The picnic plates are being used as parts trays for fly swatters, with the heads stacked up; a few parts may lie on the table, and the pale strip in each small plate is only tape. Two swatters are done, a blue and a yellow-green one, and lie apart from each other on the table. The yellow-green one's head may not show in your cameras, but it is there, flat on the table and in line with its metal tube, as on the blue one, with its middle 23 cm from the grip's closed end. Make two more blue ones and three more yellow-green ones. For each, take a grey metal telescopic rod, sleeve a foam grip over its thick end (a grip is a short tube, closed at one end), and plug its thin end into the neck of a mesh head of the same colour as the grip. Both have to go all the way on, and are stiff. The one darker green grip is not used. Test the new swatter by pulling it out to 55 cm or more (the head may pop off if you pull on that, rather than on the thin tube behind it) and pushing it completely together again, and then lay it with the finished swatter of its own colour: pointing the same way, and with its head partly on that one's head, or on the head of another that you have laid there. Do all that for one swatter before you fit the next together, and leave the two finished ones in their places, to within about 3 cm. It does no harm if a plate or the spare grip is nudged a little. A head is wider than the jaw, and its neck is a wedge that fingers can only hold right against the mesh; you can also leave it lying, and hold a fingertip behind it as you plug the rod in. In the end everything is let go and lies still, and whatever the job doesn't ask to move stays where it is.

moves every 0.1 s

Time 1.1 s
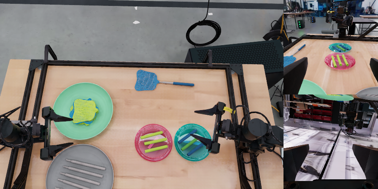C568 R541705305403505524477508403080 L438703296599505511511503401080

R492506497498497496489 L500508494499503506485
R484511494496494493489 L500517488498505513485
R470520487494489487460 L498531476498510525460
R476517490496492490465 L498524482499508519460
R470522487496490486477 L497529479499510523465
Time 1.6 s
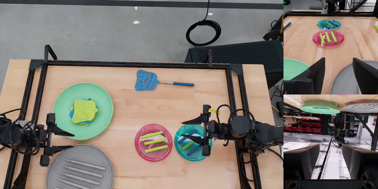C568 R532713301403522510490504401038 L437713289594533500499503400030

R460530482497486480482 L496542471501513532482
R451536476497482476486 L494550462502517538493
R454537476499484477492 L494548471503513531500
R458537477500485478500 L496543480503509522500
R471535484501490485500 L497534490502504512500
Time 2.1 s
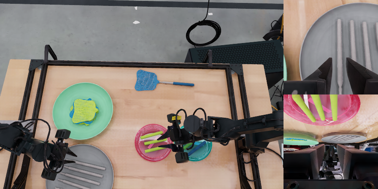C568 R511731290419557485516498401022 L433736276565575486477501403018

R483533490501493491500 L500523496500501503500
R493525497501498496500 L499514499
R497517499 L499506500
R500509500
R500504500
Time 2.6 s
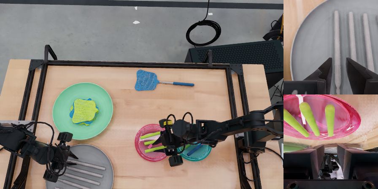C568 R509740289423562483520498402022 L433740276564576485476501403018

hold
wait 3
R500504501 L500504500
R500509501 L499509500
R501516500 L500515500
R501520499 L500520500
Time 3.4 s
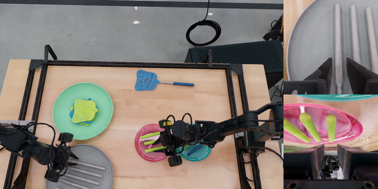C568 R509745289423562483520498402022 L433745276563576486476501403018

R501515499 L499516500
R501509500 L500509499
R500504500500500500478 L500503500500500500482
R500502500500499500478 L500501500500500500482
R500500500500499500489 L500500500500500501493
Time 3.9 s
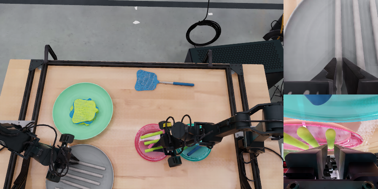C568 R509748289423562483520498402011 L433748276564576486477501403008

R500500500499500500490 L500500500500500501493
R500500499500500500490 L500500500500500500493
R500500500
hold
hold
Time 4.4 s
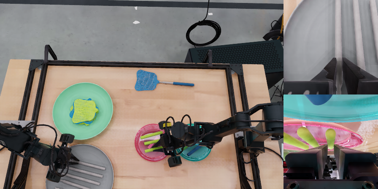C568 R509748289423562483520498402011 L433748276563576486477501403008

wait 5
R501492500 L500492500
R501485500 L500483500
R494467501500504500490 L505467506500497500493
R487454501499507500490 L508457512500495499493
R476445501499513501490 L516450524500491499493
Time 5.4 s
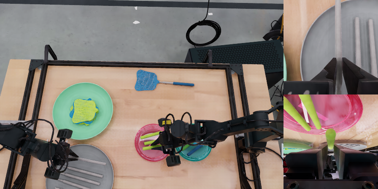C568 R505734289423562487514497401011 L435735279564576490482501402008

R468444502499518501490 L521450533500488500493
R465456502500515501490 L525457531500489500493
R468470502500511501490 L526467525500491499493
R478487501500504500490 L521483514500495500493
R487495500 L517493505
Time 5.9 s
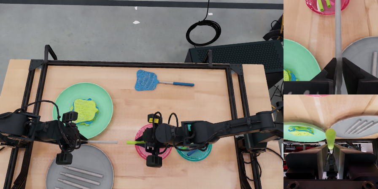C568 R491718290421561503495498400011 L447719290565576499497501400008

R495500501 L508499500
R498499499 L503499500
hold
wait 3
R497499500
R495499500
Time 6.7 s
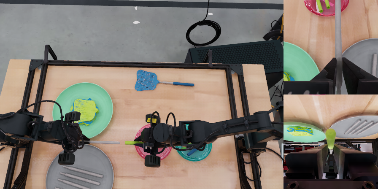C568 R490718290421562502496497400011 L448719290565576499497501400008

R491498500
R489500499
R488498500
R489498500
R491499500 L501501500
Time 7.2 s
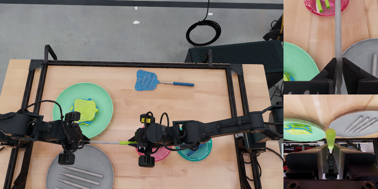C568 R485718290421562502496497400011 L448719290565576499497501400008

R492499500 L503501500
R495500501 L505500500
R498500500 L505499500
L503499500
hold
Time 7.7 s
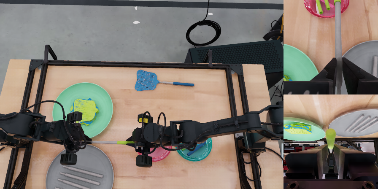C568 R483718290421562502496498400011 L450719290565576499497501400008

hold
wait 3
R497500500 L503500500
R495500500 L505500500
R492498500 L507499500
R491498501 L508500500
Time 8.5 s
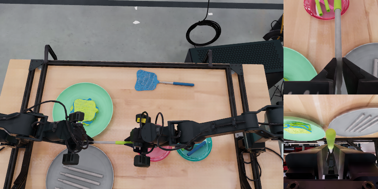C568 R481718290421562502495498400011 L452719290565576499497501400008

R494500501500500501514 L506500500
R497501500500500501510
R500503500500501501508
R501505499
R500503500
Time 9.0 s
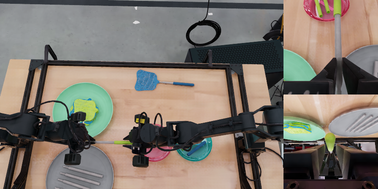C568 R480720290421561502495498400020 L453719290565576499497501400008

hold
R500500500500500500480
R500499500500500500480
R500500500500500500489
R499499500500500500489
R500500500500500500489
hold
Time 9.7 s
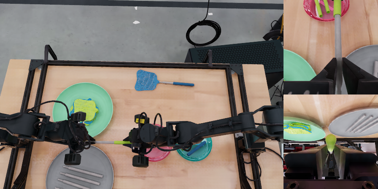C568 R480720290421561502495498400012 L453719290565576499497501400008

hold
L500500500500500499514
L500501500500500499510
L500504500500500500508
L501505500
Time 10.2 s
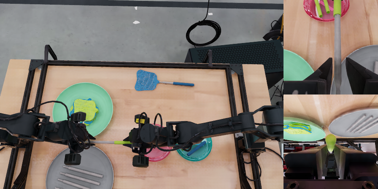C568 R480720290421561503495498400012 L453719290565576499497501400018

L501506500
L500504500
L500502500500500499483
L500501500500500499483
L500500500500500499492
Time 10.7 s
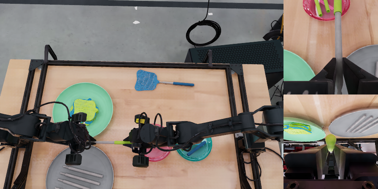C568 R480720290421561503495498400012 L454721290565576499497501400009

L500499500500500499492
L500500500500500500492
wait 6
R500500500500500501490 L500501500
R500500500500500502490 L500500500500500498492
R499500500500500503490 L501501500500500497492
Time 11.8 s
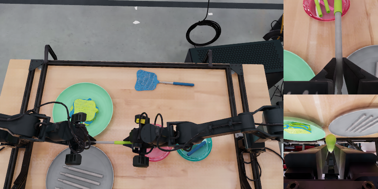C568 R480720290420560502495498400012 L454721290566575499497501400009

R498499500500500504490 L502501500500500496492
R496499499500500503490 L503500500
R494498499 L505500500
R492496500 L507497500
R492495500 L508497499
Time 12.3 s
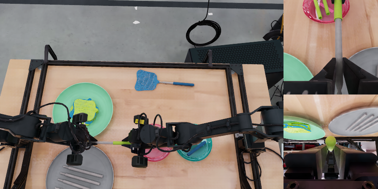C568 R479721290419559503495498400012 L455722290568574499497501400009

R492496500500500503490 L507498500
R492495500500500503490 L508498500
R494496500 L506498500
R495496500 L505498500
R494496500 L505499500
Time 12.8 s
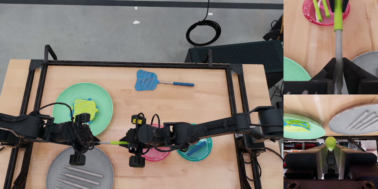C568 R476720290419558503495498400012 L458721290568574499497501400009

R494496500 L505497500
R494496500 L505498500
R494496500500500502490 L506497500
R494496501 L505498500
R494496501 L505498500
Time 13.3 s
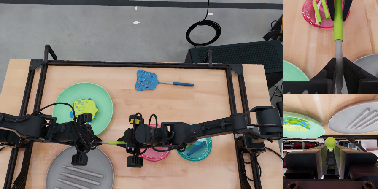C568 R474720290418558503495498400012 L459721290568574499497501400009

R494496500500500502490 L506498500
R494497500 L505499500
R494496500 L505499500
R493496501 L506498500
R494496500 L505498500
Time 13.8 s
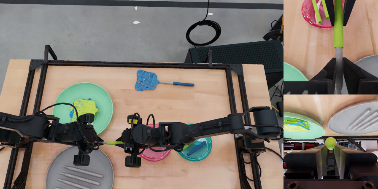C568 R473721290419559503496498400012 L460722290566575499497501400009

R494494500500500503490 L505497500
R494493500500500504490 L506494500
R495494500499500503490 L506495500
R495492500500500503490 L506494499500500497492
R495492501500500503490 L505494500500500497492
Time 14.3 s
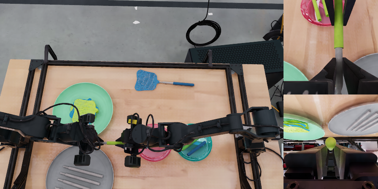C568 R473722290419559502496498400012 L460723290565576499497501400009

R495492501500500503490 L504494500
R495492500500500503490 L505493500500500497492
R495492500500500503490 L505494500500500497492
R495492500500500503490 L505494500500500497492
R495492501500500504490 L505494500
R495492500500500504490 L505493500
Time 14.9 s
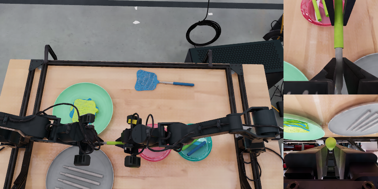C568 R473722290419559502496498400012 L460723290565576499496501400009

R496492500500500503490 L505493500500500497492
R496493500 L505493500500500497492
R495492500500500503490 L505493500499500497492
R495492500500500503490 L505494500
R495491500500500503490 L505493500500500497492
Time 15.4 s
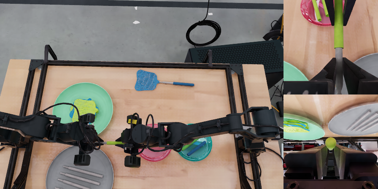C568 R473722290420559502496498400012 L460723290565576498496501400009

R495492500500500503490 L505493499500500497492
R495492500500500503490 L505493500500500497492
R496493500500500503490 L505493500500500497492
R497492500500500504490 L504493500500500497492
R499492501500500504490 L501494499
R500493500 L501495500500500497516
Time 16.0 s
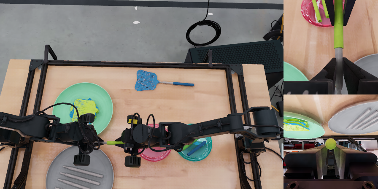C568 R473721290418557502496498400012 L461722290566575499496501400010

R500495500 L500495500500500497516
R499496500 L497491500500500498513
L489491501
R508501500 L485491513500499507514
R515503500 L483493524500499513514
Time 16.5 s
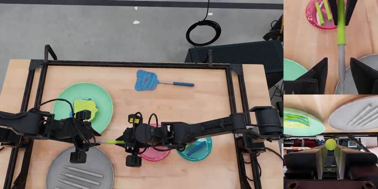C568 R474719290417555502496498400012 L457717293564576499497501400033

R530507499 L485506544501499525540
R542508499500500502490 L489518557501500533533
R550511499 L488524564500499537521
R552511499 L486526564500499537505
R551509499499500502490 L488528550500499529500
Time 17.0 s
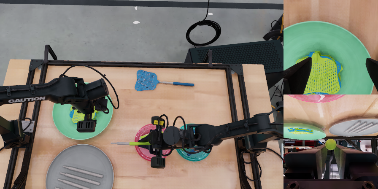C568 R496723290416554503496498400012 L451726321513599500498500400070

R550509499 L490528538501500522500
R539508500 L495524519501500512500
R527505501500500501490 L499518506500500504500
R512501500 L500510500
R504500500 L500504499
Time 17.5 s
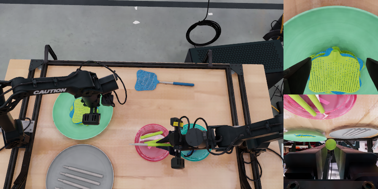C568 R511725289415552502496498400012 L450735328499600501498501400070

hold
hold
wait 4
L499503501500500497490
L499507502500500495490
L500512503500499492469
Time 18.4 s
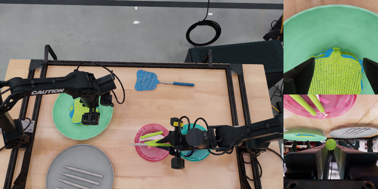C568 R511725289414552502496498400012 L449737328503600500499500400056

L500516503500499490475
L499516502500499492486
L500512501500500496500
L501508501
L500505500
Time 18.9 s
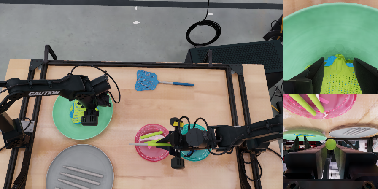C568 R511725289414552502496498400012 L449743329513599500500500400037

L499503500
hold
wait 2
L499501500
L498502500
L498501499500500500463
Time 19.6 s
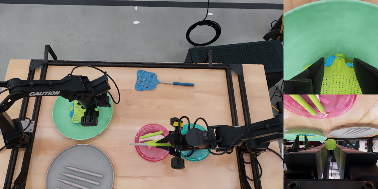C568 R511725289414552502496498400012 L449744329512599500500500400033

L499501500500500500463
L500500500500500500472
L499500500500500500472
L500500500500500500472
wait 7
L499497500
L499493500
L503483496
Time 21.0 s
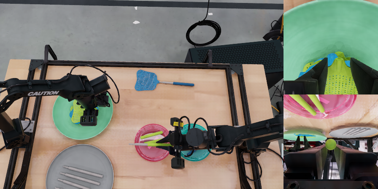C568 R511725289414552502496498400012 L448742329512599500499500400029

L506477492
L515476480500501501490
R499500500 L521479469
R492496500500500502490 L525481461500501503490
R485494500500500503490 L526483458500501503490
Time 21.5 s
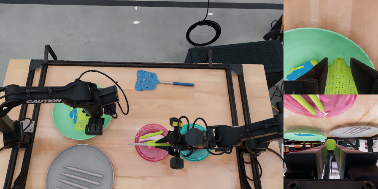C568 R509724289414550502496497400012 L457731315509600500498500400029

R479492500500500503490 L526484456500501503490
R478493501500500502490 L525484455500501503490
R484496500 L523484456499501503490
R490499500 L521484456499501503490
R496500500 L515489467
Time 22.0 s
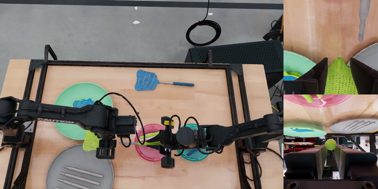C568 R501722290413548502496497400012 L469724294504600500496500400029

L510492477
L505496490
L502499497
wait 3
R499500500
R498499500
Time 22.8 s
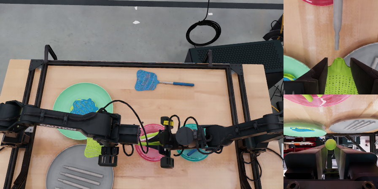C568 R501722290413548502496497400012 L470723289503600500495500400029

R497498498500500498490
R496497498500500497490
R495498498
R495498499
R494499500
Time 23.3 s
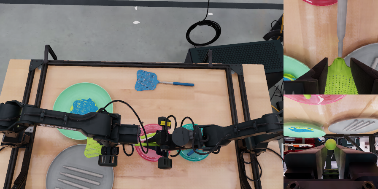C568 R499721289414551502496498400012 L470723289503600500495500400029

R493500500
R495500500
R497500500
R498499499
hold
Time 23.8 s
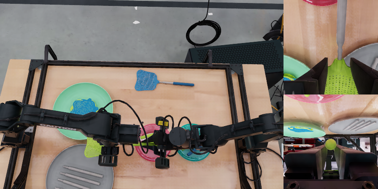C568 R497722289414551502496497400012 L470723289503600500495500400029

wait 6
R499499500 L500500501
R498499500 L501499500
R496499500 L502498501
R495498501 L502498500
R494498501 L503499500
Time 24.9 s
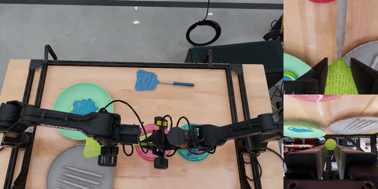C568 R496721289414552502496498400012 L470723289501600500496500400029

R494498500 L504498500
R495497501 L504498500
R495497501 L505497501
R497498500 L505497500
R498497500 L505497500
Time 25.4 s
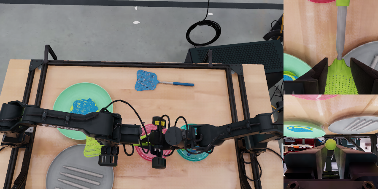C568 R494721289415552502496497400012 L470723289500600500496500400029

L503499500
L503498500
L503498500
R499498500 L503499500
L503498500
R499498500 L503498500
R502499500 L503499500
R505498500 L501500500
R511500500 L500500500
R515500500 L498501500
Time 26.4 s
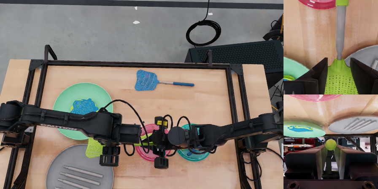C568 R497721289414551502496497400012 L472722289505600500496500400029

R518501500 L497502500
R519501500 L497502500
R515501499 L499501500
R510501500
R505500500
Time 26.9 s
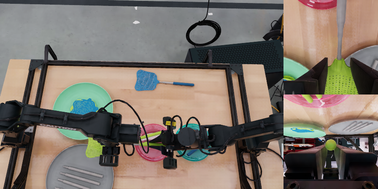C568 R503721289414551502496498400012 L472722289505600500496500400029

R502501500
L499501500
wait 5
L500500500500500501514
L500500500500500501505
L504501500500500499500
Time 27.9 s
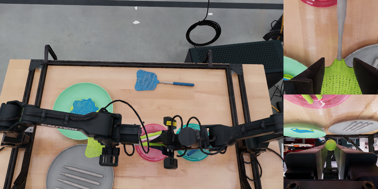C568 R504721289414551502496498400012 L471723289503600500496500400035

L508501500500500497493
L510502500500500497488
L513501499500500496490
L510500499500500497473
L507500500500500498477
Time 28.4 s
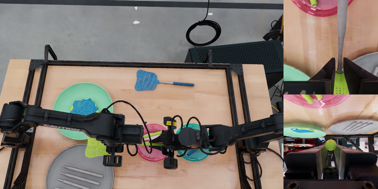C568 R504721289414551502496498400012 L475724289507600500496501400008

L503499500500500499490
hold
R506500500500500499490 L496499500
R512501500 L489499500
R523501500500500498490 L475500500
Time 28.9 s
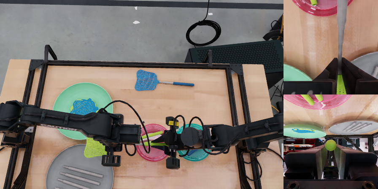C568 R507720289414551502496498400012 L473724289509600500496501400005

R531502500500500497490 L466500500
R537503500500500496490 L460500500
R538504499500500496490 L458501500
R539505499500500496490 L458500500500500501496
R539504499500500496490 L458500501
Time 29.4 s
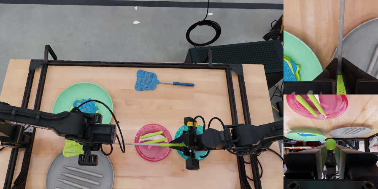C568 R524720288416554502496498400012 L453723290509600500496501400005

R538504500500500496490 L460500501
R537504500500500496490 L461499501
R527503501 L472499499
R519504500 L481499500
R509502500 L491499500
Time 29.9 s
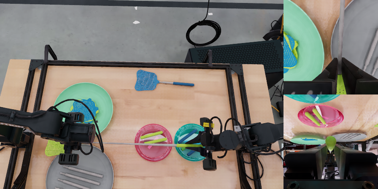C568 R538720287418557502496498400012 L438723291509600500496501400005

R503502500 L497499500
R501502501
hold
R501502500
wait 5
R493500500 L507500499
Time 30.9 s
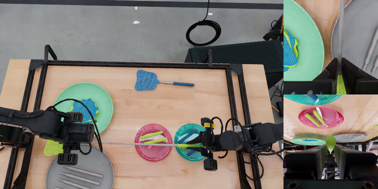C568 R538721287418558502496497400012 L438723291508600500496501400005

R487501500 L513500499
R476499501 L523500500
R467497500 L533499500
R462496500 L538498500
R462497500 L539498500
